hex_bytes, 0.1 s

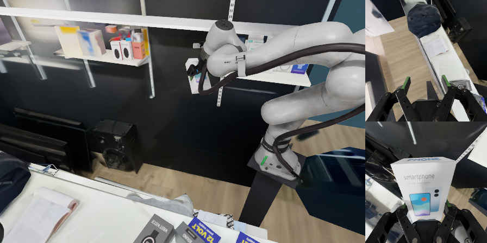R 86 480 962, -21 87 45, 95 6 32, 90. L -429 420 109, -40 86 32, 59 -2 81, 91. Camera 814, 0 63 78, 100 0 0

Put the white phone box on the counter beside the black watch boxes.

7A26B48118F577672B74F80080080080080080000A
